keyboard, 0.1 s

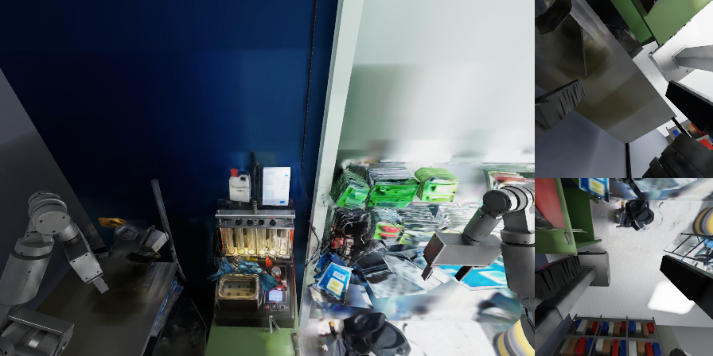R 528 648 425, -3 100 1, 100 3 -2, 96. L -532 647 427, 2 100 -1, 72 -2 -69, 96. Base. Camera 1031, -1 55 83, 100 1 0

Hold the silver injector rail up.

B 5 -1 0.0
